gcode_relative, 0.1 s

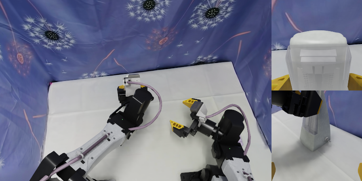R 245 -137 149, 64 74 -23, 76 -66 -2, 93. L 371 38 153, 90 -1 -44, -1 -100 1, 60. Camera 39 46 796, 44 -3 -90, -8 -100 -1

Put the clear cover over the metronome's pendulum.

T1 G91 G1 X0.0 Y0.0 Z0.0 A0.0 B0.0 C0.0 S93.7
T2 G91 G1 X0.3 Y0.4 Z0.0 A0.0 B0.0 C0.0 S80.0
